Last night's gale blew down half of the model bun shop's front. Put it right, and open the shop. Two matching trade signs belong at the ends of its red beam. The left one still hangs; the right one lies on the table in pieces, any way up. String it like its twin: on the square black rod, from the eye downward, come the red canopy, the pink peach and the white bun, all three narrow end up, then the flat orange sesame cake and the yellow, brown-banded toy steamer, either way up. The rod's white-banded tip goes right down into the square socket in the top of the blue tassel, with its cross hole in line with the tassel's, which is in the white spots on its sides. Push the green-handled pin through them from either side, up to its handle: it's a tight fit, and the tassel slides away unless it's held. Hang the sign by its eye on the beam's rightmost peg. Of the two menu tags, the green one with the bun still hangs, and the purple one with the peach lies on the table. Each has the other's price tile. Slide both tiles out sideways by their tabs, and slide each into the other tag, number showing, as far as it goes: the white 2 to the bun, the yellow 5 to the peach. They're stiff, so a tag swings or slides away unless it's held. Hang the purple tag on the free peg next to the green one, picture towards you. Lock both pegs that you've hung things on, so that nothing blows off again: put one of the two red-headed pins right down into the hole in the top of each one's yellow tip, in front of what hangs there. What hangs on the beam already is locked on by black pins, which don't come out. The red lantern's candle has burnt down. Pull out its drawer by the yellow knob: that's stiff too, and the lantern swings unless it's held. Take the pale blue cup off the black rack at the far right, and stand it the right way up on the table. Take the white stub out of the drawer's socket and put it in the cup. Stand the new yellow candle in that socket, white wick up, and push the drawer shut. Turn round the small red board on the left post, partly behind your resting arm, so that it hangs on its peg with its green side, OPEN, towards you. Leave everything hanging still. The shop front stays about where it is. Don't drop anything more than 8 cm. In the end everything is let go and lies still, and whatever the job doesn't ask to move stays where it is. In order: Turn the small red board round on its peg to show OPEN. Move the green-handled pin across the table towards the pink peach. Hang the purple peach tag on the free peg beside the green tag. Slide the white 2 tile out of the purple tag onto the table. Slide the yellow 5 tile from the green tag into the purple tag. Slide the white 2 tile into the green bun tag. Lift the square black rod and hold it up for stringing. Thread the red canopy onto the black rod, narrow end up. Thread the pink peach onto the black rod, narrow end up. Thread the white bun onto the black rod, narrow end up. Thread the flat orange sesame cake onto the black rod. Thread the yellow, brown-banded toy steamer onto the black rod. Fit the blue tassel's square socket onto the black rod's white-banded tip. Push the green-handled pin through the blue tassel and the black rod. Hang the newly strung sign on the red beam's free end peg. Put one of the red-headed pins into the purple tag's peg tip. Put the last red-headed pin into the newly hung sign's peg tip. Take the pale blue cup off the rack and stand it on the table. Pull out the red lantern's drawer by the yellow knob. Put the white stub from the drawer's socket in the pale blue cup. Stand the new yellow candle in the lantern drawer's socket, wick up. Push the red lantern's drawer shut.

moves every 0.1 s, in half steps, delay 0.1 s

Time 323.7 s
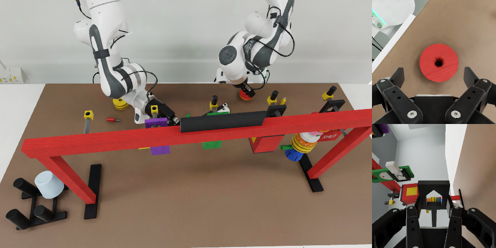C554 R504675371574497433511599507046e418585480 L580705452542585533442497581088e611580509

L506494486490500502500
L506492486490500502500
L506494486492500502500
L506494490492498502500
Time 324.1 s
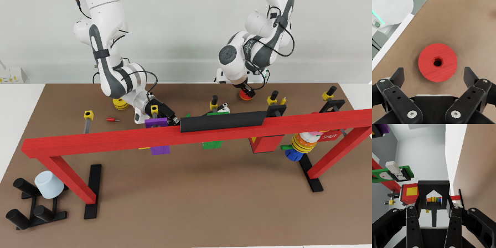C554 R504675371574497433511599507046e418585480 L580705451542585532442498581088e612580510

L504496496
hold
hold
hold
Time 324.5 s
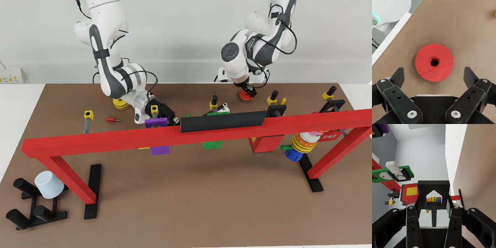C554 R504675371574497433511599507046e418585480 L581704450541586530441500581088e613580512

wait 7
R490498498 L502506500
R480494498 L504508504
R450486497 L510522506
R426478498 L514534508
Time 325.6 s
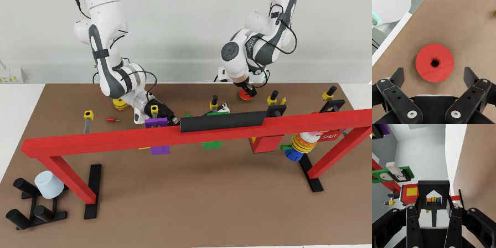C554 R503675371575497433510599507046e417585480 L581704451541587529441500581088e614580512

R394468499 L520544512
R374460499498504498490 L524552513
R362454501498508498490 L524550513
R360452505498512498490 L524546511
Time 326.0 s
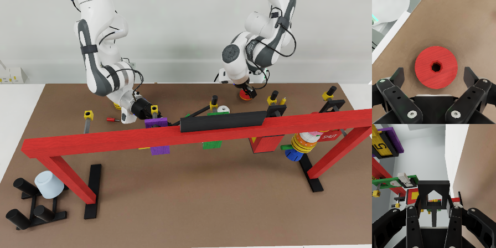C554 R489672369574497433510599507046e413583484 L583709453541587528442500581088e614580512

R362452507498516498490 L518536506
R366450507498520498490 L514526502
R376454507498520496490 L510520498
R388458507498518498490 L506518494
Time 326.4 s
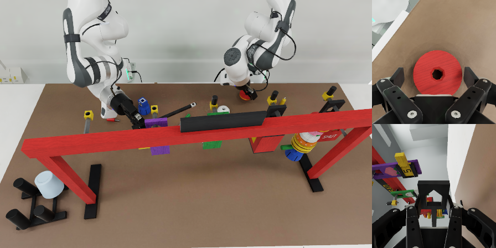C554 R469666368568497427511599506046e408580493 L585714455540587529442500581088e613580511

R414468506498514498490 L506516494
R436476504500510498490 L506514494
R462486505500506498490 L506512494
R480492504 L506510494
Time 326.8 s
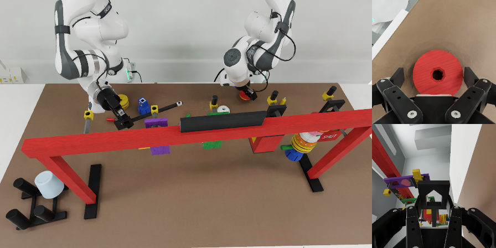C554 R456662368563495422512599504046e406579500 L585715455540587529442500581088e613580511

R490494502 L506510494502498498460
R492494500 L506508494502500498460
R492494500 L504506494502500498460
R494494500 L500502496502500500460
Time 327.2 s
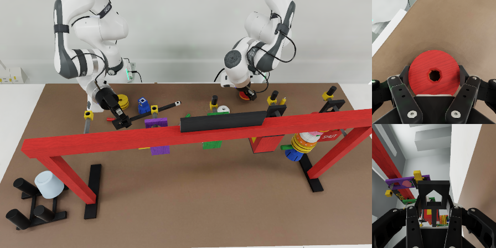C554 R455661368562495422512599504046e405579501 L586716454541587529441500581071e612580510

R498494502 L500502496502500500460
R502496502 L500502496502500500460
R504498504 L500492496502500500460
R504500502 L498482496
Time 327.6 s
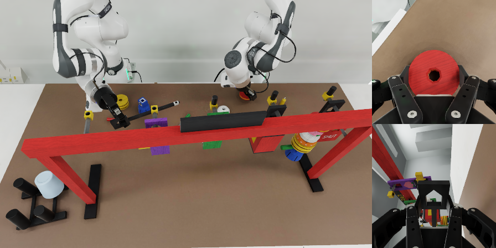C554 R453661368562495422513599503046e405579501 L586716454541587529441500581070e612580510

R504502502 L494464494
L490446492502500504490
L472424479500500514490
L453408469497498526490
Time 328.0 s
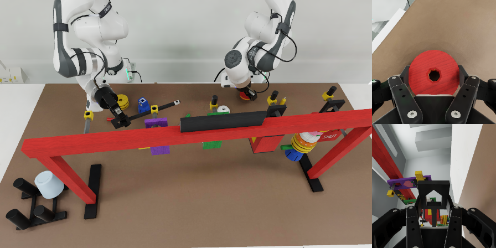C554 R454661369562495422513599504046e405579502 L586714452540587529441501581070e613580510

L423394452497496544490
L399386444495494560490
L386382433494494570490
L376384427490494576490
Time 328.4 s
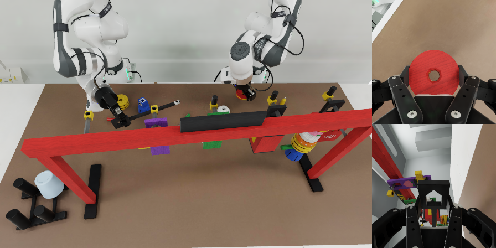C554 R454661369562495422513599504046e405579502 L576703442524593526439494579070e616580512

L368388423488494578490
L364390421488494578490e530504509
L362390421486494576490e520502500
L362390419486496576490
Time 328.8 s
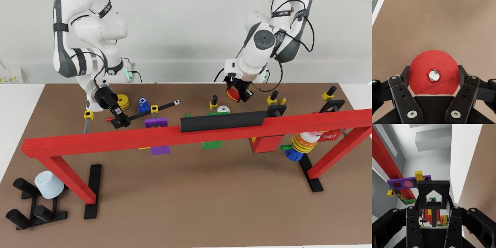C554 R454661369562495422513599504046e405579502 L558690428488597520439477576070e619580513

L362390417484496574490
L362392413484496574490
L362396407482496572490
L362398405482496572490
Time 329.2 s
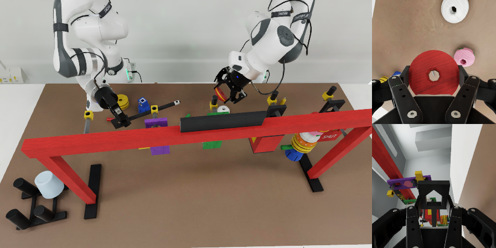C554 R454661369562495422513599504046e405579502 L540676414453588511447462576070e619581510

L364400405480494568490
L366402405480494566490
L376414417483496554490
L386426427485498546490
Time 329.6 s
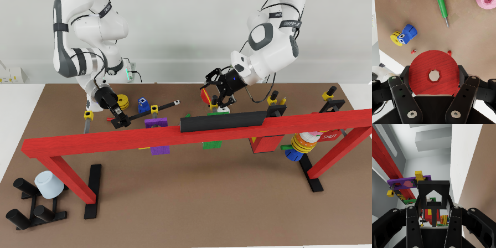C554 R454661369562495422513599504046e405579502 L520663399424565500458451577070e612581503

L403444444487500530490
L417456460491502522490
L435462478494504516490
L450464489496506514490
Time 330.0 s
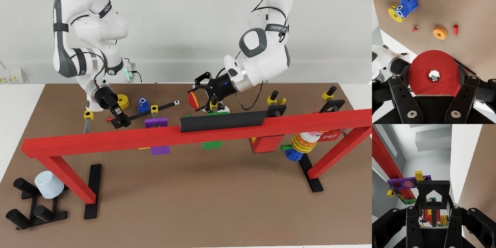C554 R454661369562495422512599504046e405579502 L510661391419559495460451577070e604581499

L464462499496506512490
L474460503498506514490
L478458507498506514490
L480460510498506514490
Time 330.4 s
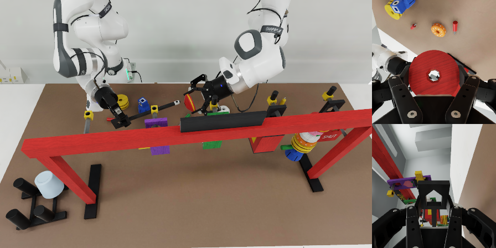C554 R454661369562495422512599504046e405579502 L507661389419559495460452578070e600582497

L478460511498506514490
L478462511498506514490
L482466510498506512490
L490476508500504508490
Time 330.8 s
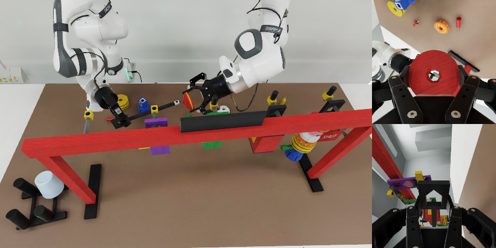C554 R454661369562495422512599504046e405579502 L505658390417556495462451579070e600582497

L498484506
L500492506
L502496506
L502498506
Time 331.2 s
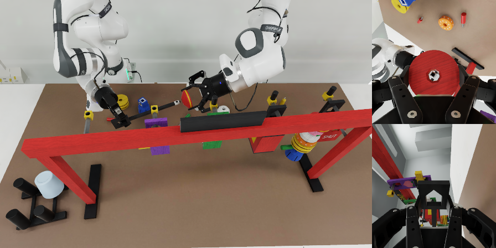C554 R454661369562495422512599504046e405579502 L504656390416554496465450579070e600582497

L502498506
L502498504
L502498504
L502498504
L502500504
L502500504
L502502504
L502502504
L502502504
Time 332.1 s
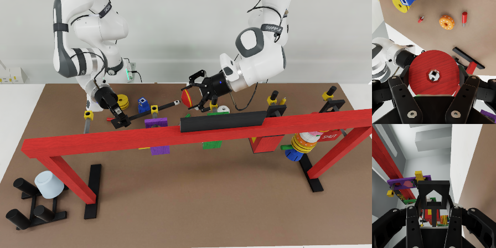C554 R454661369562495422512599504046e405579502 L504656390416554496465450579070e601582497

hold
hold
hold
hold
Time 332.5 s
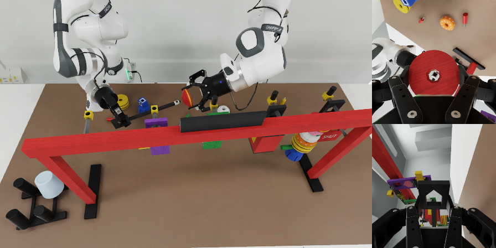C554 R454661369562495422512599504046e405579502 L505656391416553497465449579070e601582498

hold
L498500498
L496500500
L490502498
L486504496
L484504492
L482504488
L482506486
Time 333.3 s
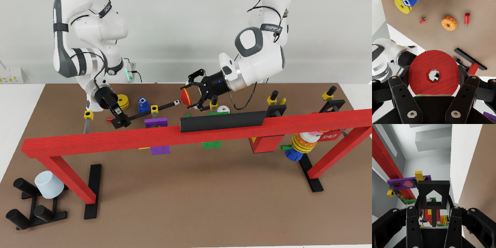C554 R454661369562495422512599504046e405579502 L503656392415553497466449579070e601582498

L480506482
L476508479
L473510475
L457514467
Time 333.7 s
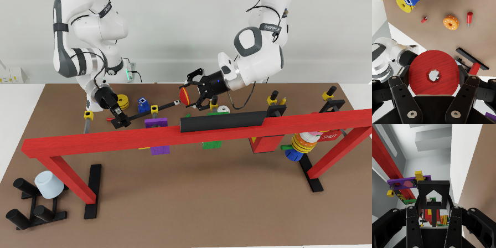C554 R454661369562495422512599504046e405579502 L502655392415552498466449579070e600582498

L443518459
L427524450
R506500500 L413526448
R518500504 L401528448
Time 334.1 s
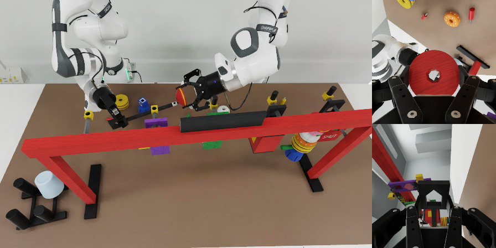C554 R451661368560495420512599504046e405579502 L499655390415552497466448578070e597583497

R530498509498494500490 L393528449
R546496513498490500490 L395528455
R560492517498488500490 L397526461
R573490522498484500490 L409524472
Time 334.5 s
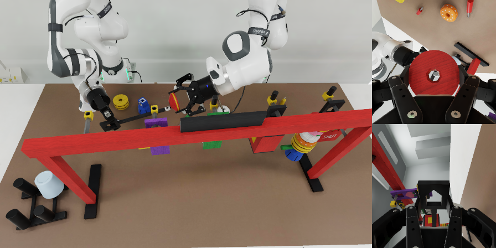C554 R444662365556497417512599504046e404579501 L492656386415553495464450579070e590584494

R585488526496482500490 L418522480
R593486528496480498490 L426518486
R597486530496478498490 L430518490
R597486530496478498490 L430516490504504500490
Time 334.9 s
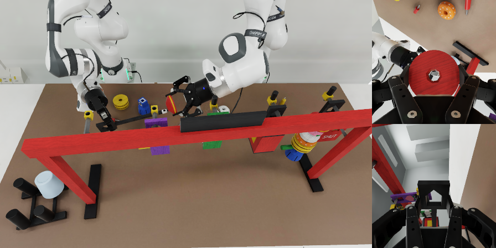C554 R442662365554497416512599505046e404579501 L491657384416553494464451579070e587586493

R597486530496478498490 L430516490504504500490
R597486530496478498490 L430516490
R597486530496478498490 L430518490
R597486530496478498490 L430518492
R597486530496478498490 L430518492
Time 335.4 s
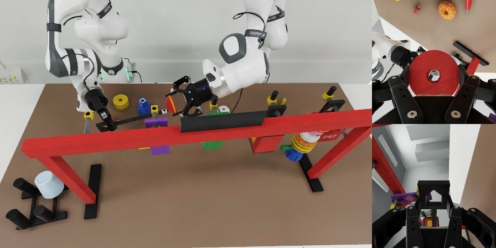C554 R442662365554497416512599504046e404579501 L491657383415553495464451579070e587586493

R597486530496478498490 L430518492
R597486530496478498490 L430518492
R597486530496478498490 L430518492
R597486530496478498490 L500500500500500500490
R597486530496478498490
R597486530496478498490
R587488528496480498490 L488500504
R579490526496482498490 L480502506
R573490526496484498490 L474504505
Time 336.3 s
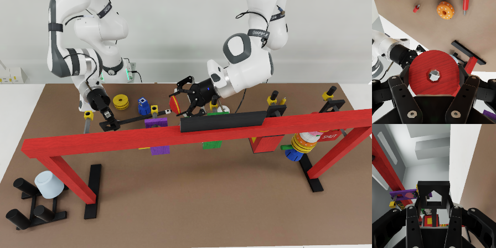C554 R445662365556497417512599504046e404579501 L494657383415552494463450578070e589585493

R573492526496484498490 L474504503
R573492526496484498490 L474506503
R573492526496484498490 L474504503
R571492526496484498490 L472506505
R571492526496484498490 L472506505
R571492526496484498490 L472506505
R571492526496484498490 L472506505
R571492526496484498490 L472506505
R571492526496484498490 L472506505
R571492526496484498490 L472506505
R571492526496484498490 L478504505
R571492526496484498490 L482504508
R571492526498484498490 L488506504498508498490
R571492526498484498490 L494508502500514498490
R569492526498484498490 L494510496502522498490
R565492524498484498490 L494514490502528496490
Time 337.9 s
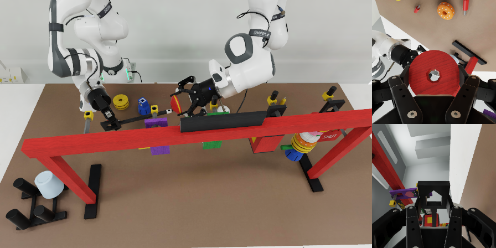C554 R446662366557497418512599504046e404579501 L495656383414551496465450579070e589585493

R557494521498486498490 L488516482502528496490
R550496519498488500490 L481522474500524494490
R544498519500490500490 L475526469500516492490
R540500517500490500490 L469526471498510490490
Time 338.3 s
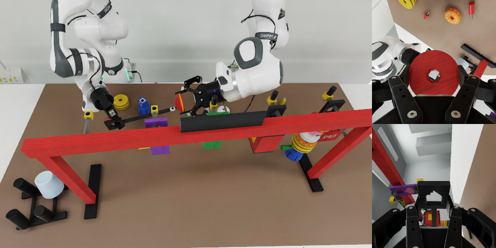C554 R449661366559495419512599503046e405579501 L498655385413549506476447581070e588586490

R540500517500490500490 L467526475498506490490
R540498517500490500490 L466526481498506492490
R540498517500490500490 L466526483500506492490
R540498517500490500490 L466526483500506492490
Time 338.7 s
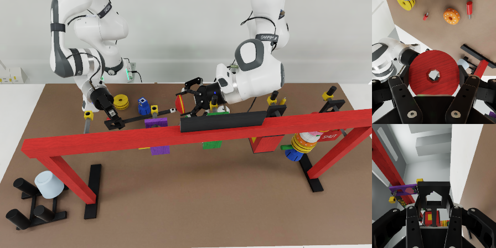C554 R449661366559496419512599503046e405579501 L499655383414550507477448582070e587587489

R540498517500490500490 L466526483500504492490
R540498517500490500490 L466526485500504492490
R540498517500490500490 L466526485500504492490
R540498517500490500490 L466526485500504492490
R540498517500490500490 L466526485500504492490
R540498517500490500490 L466526485500504492490
R540498517500490500490 L466526485500504492490
R540498517500490500490 L500500500500500500490
R540498517500490500490
R540498517500490500490
R534498515500492500490 L494500502
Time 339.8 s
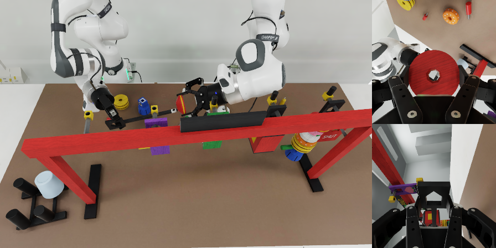C554 R450661367559496420512599504046e405579501 L500655383414550507476448582070e587587489

R528498515500492500490 L488500504
R524498513500494500490 L484500504
R522500513 L482502504
R522500513 L482502504
R522500513 L482502504
R522500513 L482502504
R522500513 L482502504
R522500513 L482502504
R522500513 L480502504
R522500513 L480502504
R522500513 L480502504
R522500513 L480502504
R522500513 L486502506
R520500512 L492500506
R520500510 L504498508
R520500510 L514498510
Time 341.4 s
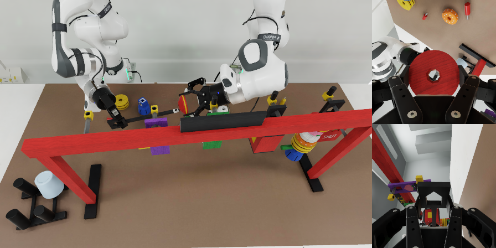C554 R452661367560496420512599504046e405579501 L501655383413549506476448582070e588586489

R518500510 L520498510
R512500508 L524496509
R502500506 L518500504
R494500502 L514504500
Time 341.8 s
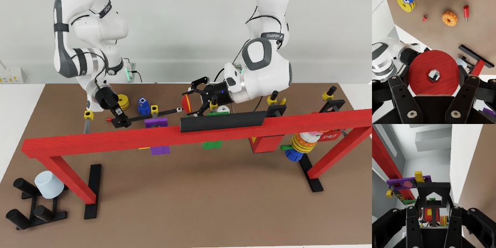C554 R455661368562495422512599504046e405579501 L505655384413549506476448582070e591586490

R488500500 L508506498
R486500500 L506510498
R484500500 L506510498
R484500500 L506510498
R484500498 L506510498
R484498498 L504510500
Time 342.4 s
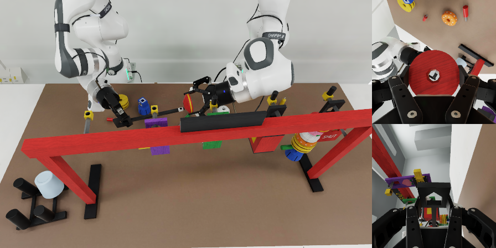C554 R456661369563496422512599504046e405579501 L506654384413549506476448582070e591585491

R484496496 L504510498
R484496496 L502510498
R488496496 L502510498
R492496498 L500510496
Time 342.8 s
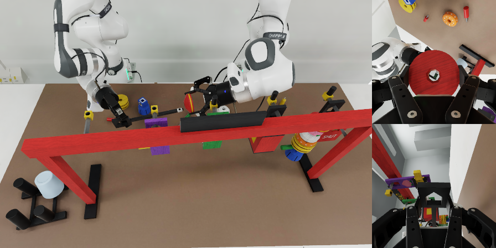C554 R455661369562496422511599504046e405579501 L506655384413549507477448582070e592585490

R498496500 L498508496
R500496502 L496506496
R502496502 L496504496
R502496502 L498502494
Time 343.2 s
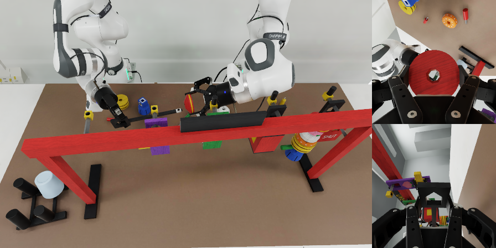C554 R454661368562496422512599504046e405579501 L507656384413550507477448582070e591585490

R502496502 L498500494
L500498494
L500498496
hold
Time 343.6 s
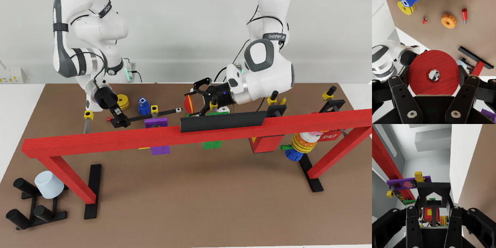C554 R454661368562496422512599504046e405579502 L506656384414550507477448582070e591586490

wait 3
L504500500492500498490
L508500498482502498490
L518498494458506493490
L526496493438508488490
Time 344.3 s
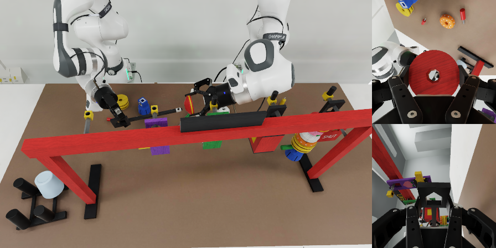C554 R454661369562496422512599504046e405579502 L507657382415552505478455586070e591585490

L530492499422510484490
L532486511414514484490
L521484523424514486490
L511488526438514488490
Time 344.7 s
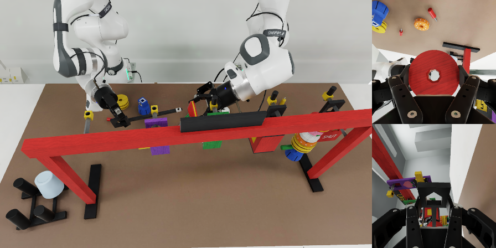C554 R454661369562496422512599504046e405579502 L510657377420560490480490597070e594584493

L495492528460508493490
L481498522476504497490
L480500520488502500490
L482500516494500502490
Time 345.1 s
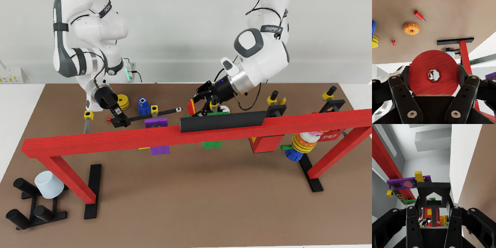C554 R454661369562496422512599504046e405579502 L509657378422560482485511598070e598583496

L492498512
L498498508
L500498506496496502490
L500498506496496502490
L498498506496496502490
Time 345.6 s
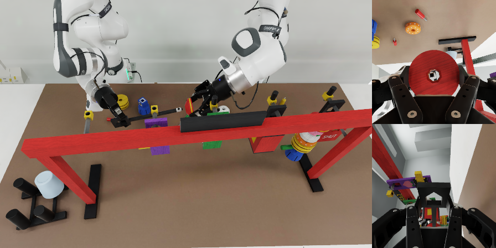C554 R454661369562496422512599504046e405579502 L508657379422560482487512598070e597583496

L498500508
L500498510
L502496510
L504492508
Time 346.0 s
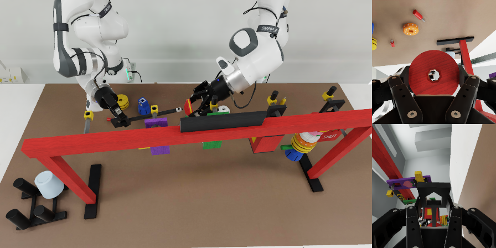C554 R454661369562496422512599504046e405579502 L507658379423561480485513598070e597583497

L504490508
L504492504
L502496502
hold
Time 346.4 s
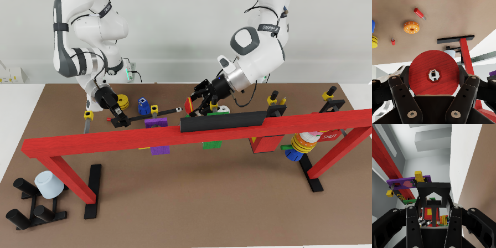C554 R454661369562496422512599504046e405579502 L508656380422559480485513598070e599582497

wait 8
L498502498500500496490
L496504498502498494490
L494506498502498488490
L494510496502496482490
L494510494504494482490
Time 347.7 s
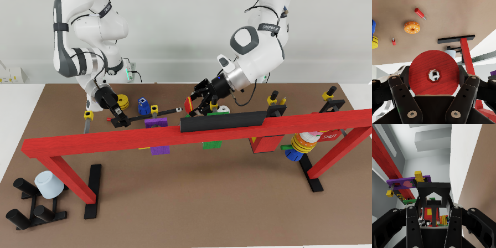C554 R454661369562496422512599504046e405579502 L507657380423560480485513598070e599582498

L492506492504494484490
L494502492504496488490
L496502490504496490490
L498502490502496492490
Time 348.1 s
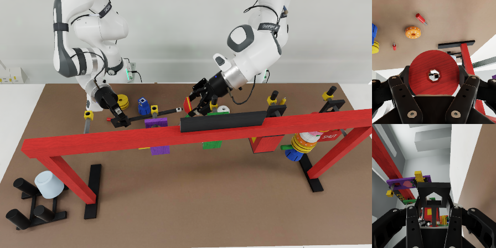C554 R454661369562496422512599504046e405579502 L507657381426564480485513598070e599582498

L496504490502496492490
L496504490502498494490
L496504492
L500504492
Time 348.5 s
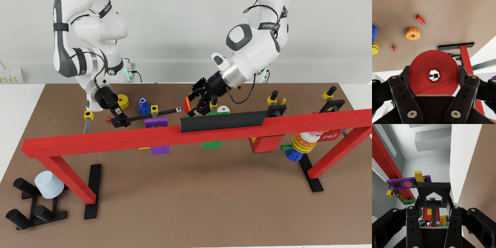C554 R454661369562496422512599504046e405579502 L506657380428567480484513598070e598582497

L502504494
L504502498
hold
L502498504
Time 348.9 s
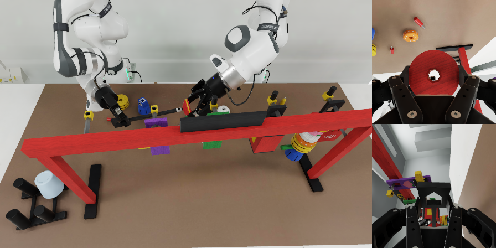C554 R454661369562496422512599504046e405579502 L506658379429567479484513598070e597583497

L500496506
L500496506
L500496506
L500498506
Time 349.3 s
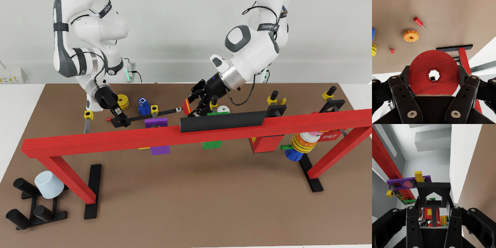C554 R454661369562496422512599504046e405579502 L506658379429567479484513598070e597583497

L502498504
L502498504
L502498504
L500498502500500504490
L500498500
L500496500498502512490
L498494502498502518490
